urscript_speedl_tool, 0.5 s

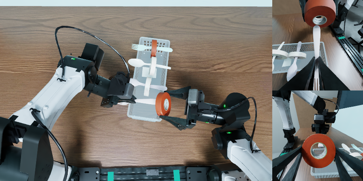R 89 583 163, -98 4 21, 21 2 98, 74. L -13 631 194, 81 55 -20, -23 -1 -97, 9. Camera 792, 0 94 34, 100 0 0

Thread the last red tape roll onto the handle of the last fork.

speedl(in_tool([0.000, -0.001, 0.000, 0.01, 0.00, 0.00]), a=5) # right
rq_move(116) # right
speedl(in_tool([0.001, 0.000, 0.000, 0.00, 0.01, 0.00]), a=5) # left
rq_move(255) # left
